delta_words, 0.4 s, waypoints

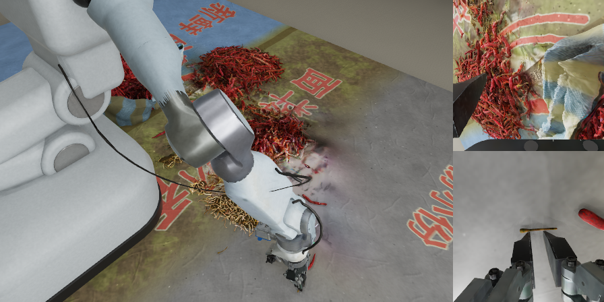R 208 978 426, 24 96 -14, 50 0 86, 14. L -277 788 1256, 58 81 -1, -81 58 -13, 101. Camera 990, 0 72 70, 100 0 0

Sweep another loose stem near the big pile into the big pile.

R left 22 down 2 away 16 tipaway 1 cw 11 tipleft 1 open 1 L right 1 tipaway 0 open 1
